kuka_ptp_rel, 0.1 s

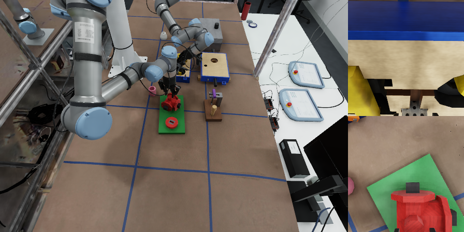R joints 39 -91 122 -84 117 -6, 355 -381 130, 1 0 -100, 92 -39 1, 42. L joints -34 -158 -54 -63 -148 -38, 374 -19 77, -69 4 -72, -5 -100 0, 46. Camera 421 -1147 986, -3 58 -82, 100 6 1

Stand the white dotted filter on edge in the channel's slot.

R: GRIP(42.2)
L: PTP_REL {A1 -0.04, A2 -0.01, A3 -0.18, A4 0.22, A5 -0.01, A6 0.06}
L: GRIP(49.6)
